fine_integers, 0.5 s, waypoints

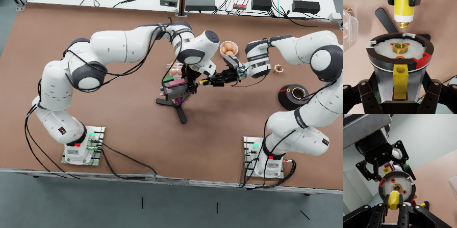R 301 -144 216, -35 94 0, 81 30 -51, 22. L 266 -38 234, -12 24 -96, -93 -37 2, 75. Camera -302 10 1276, 36 1 -93, 6 -100 1
30135,-14406,21615,-12221,-10239,-5384,2245,26561,-3750,23399,-24705,16855,3539,7522

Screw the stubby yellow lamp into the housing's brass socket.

29859,-12984,21471,-12171,-10210,-5372,5,27233,-4259,21317,-24731,16548,3513,3447
